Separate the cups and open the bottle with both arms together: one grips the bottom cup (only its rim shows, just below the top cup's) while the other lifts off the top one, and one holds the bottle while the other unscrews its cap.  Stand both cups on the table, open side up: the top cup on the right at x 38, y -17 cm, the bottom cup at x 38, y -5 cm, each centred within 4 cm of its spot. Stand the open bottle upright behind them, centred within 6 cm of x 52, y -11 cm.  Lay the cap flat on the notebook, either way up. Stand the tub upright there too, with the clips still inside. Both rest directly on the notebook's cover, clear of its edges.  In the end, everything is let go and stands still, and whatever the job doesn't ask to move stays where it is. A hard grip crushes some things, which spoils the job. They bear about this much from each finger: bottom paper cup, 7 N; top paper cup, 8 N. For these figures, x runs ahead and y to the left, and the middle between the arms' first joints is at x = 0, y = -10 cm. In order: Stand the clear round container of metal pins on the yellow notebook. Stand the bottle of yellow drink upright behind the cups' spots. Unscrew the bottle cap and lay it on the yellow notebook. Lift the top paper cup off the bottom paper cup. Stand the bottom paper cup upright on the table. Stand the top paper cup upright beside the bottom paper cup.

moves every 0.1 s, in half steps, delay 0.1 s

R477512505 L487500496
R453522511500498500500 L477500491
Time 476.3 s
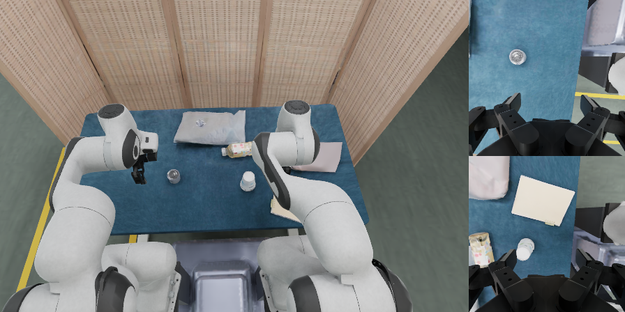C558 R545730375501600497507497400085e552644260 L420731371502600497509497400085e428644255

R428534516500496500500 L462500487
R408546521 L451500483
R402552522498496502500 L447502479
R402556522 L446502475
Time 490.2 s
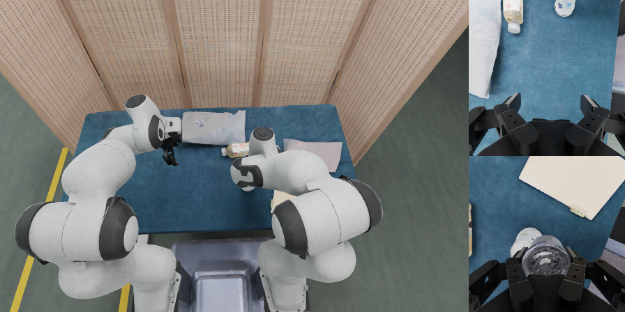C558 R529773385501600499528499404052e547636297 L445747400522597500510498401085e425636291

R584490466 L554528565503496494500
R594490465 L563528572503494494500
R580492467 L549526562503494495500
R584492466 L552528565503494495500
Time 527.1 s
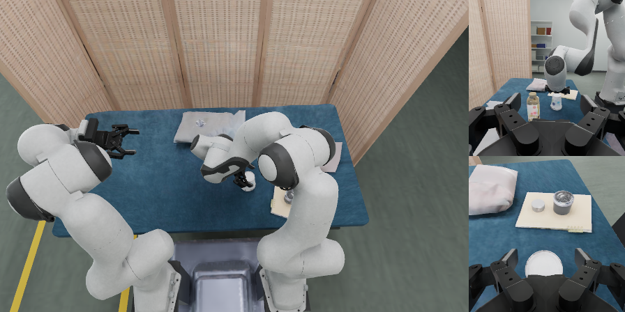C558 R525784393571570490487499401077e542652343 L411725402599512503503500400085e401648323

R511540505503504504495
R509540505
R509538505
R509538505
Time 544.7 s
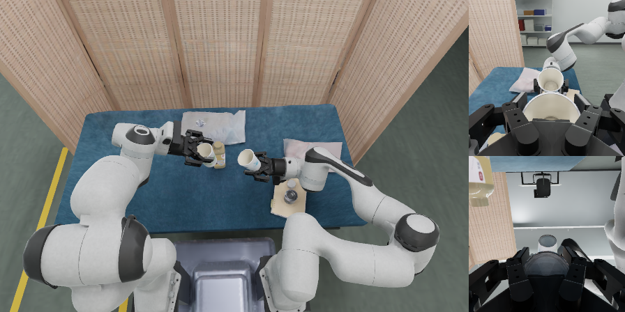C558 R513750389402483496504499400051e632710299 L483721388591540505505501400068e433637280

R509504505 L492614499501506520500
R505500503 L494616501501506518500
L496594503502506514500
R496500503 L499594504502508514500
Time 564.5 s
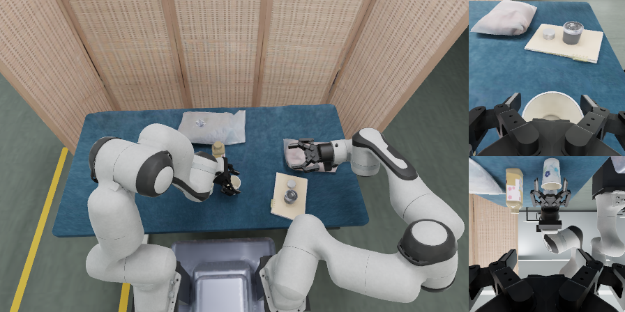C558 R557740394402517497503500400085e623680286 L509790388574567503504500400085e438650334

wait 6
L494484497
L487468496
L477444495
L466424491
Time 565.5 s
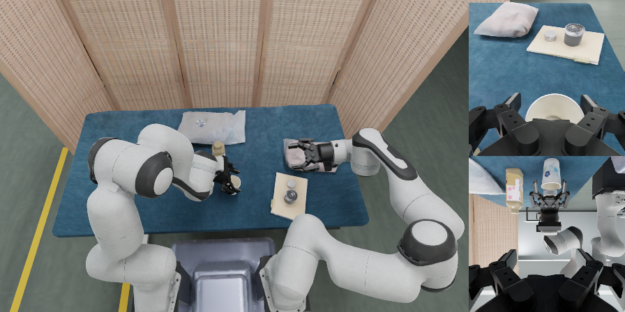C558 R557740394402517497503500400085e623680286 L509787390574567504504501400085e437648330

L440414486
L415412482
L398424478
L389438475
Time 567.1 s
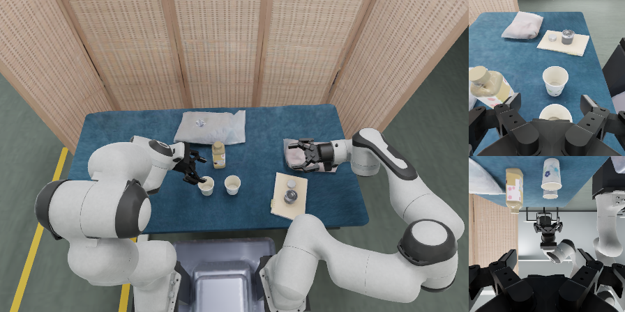C558 R557740394402517497503500400085e623680286 L473762389574567505505502400085e429637301

L473488482
L475490481
L475490483
L473490484
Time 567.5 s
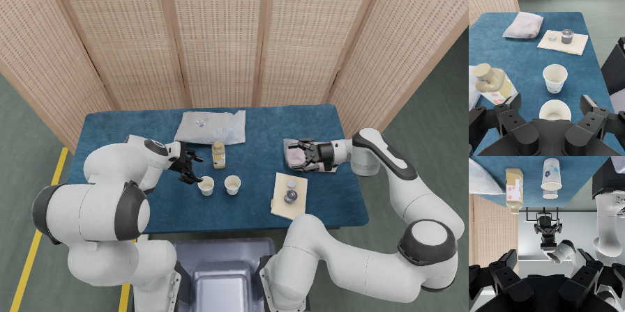C558 R557740394402517497503500400085e623680286 L470761389574567505504502400085e429637299

L480492485
L486494484
L490498483
L492498483
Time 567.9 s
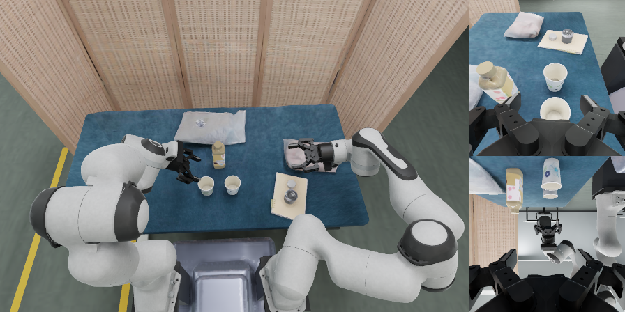C558 R557740394402517497503500400085e623680286 L468760389574567505505502400085e429637299

L492498483
L492498485
L492498487
L495498493
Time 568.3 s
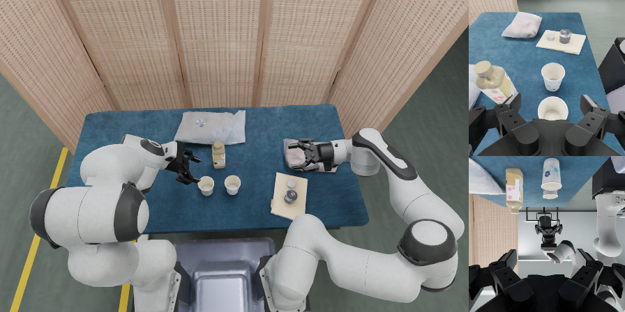C558 R557740394402517497503500400085e623680286 L467760388574567503504501400085e429637298

L499500496
hold
hold
hold
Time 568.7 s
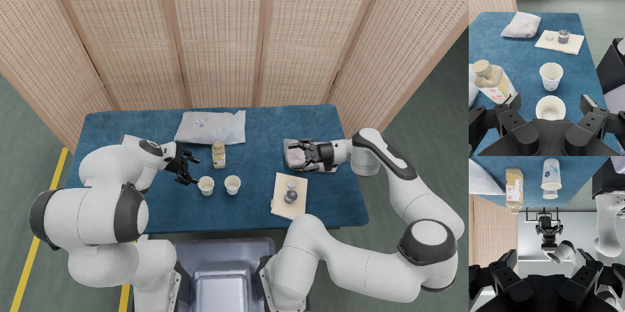C558 R557740394402517497503500400085e623680286 L467759387574567503504500400085e429637298

hold
hold
hold
hold
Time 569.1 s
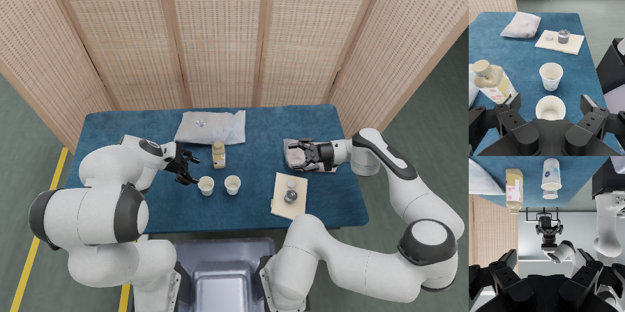C558 R557740394402517497503500400085e623680286 L467759387574567503504500400085e429637298

hold
hold
hold
hold
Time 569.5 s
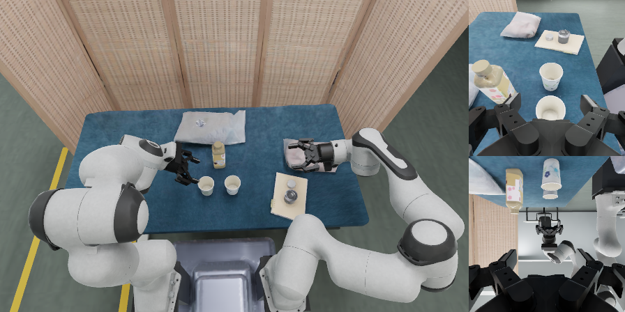C558 R557740394402517497503500400085e623680286 L467759387574567503504500400084e429637298

hold
hold
hold
hold
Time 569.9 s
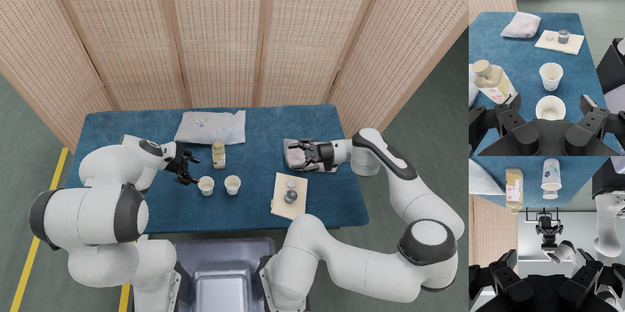C558 R557740394402517497503500400085e623680286 L467759387574567503504500400084e429637298

done
